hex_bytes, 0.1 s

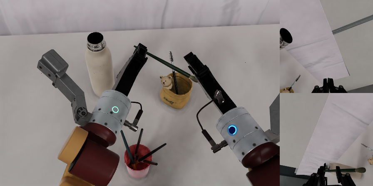R 100 494 380, -39 14 91, 39 92 3, 26. L 2 510 428, 32 11 94, 43 -90 -4, 5. Camera 782, 0 85 53, 100 0 0

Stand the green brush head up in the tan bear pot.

7E77F07F07FF8338649EC7FC80F81080C7FE782FFF
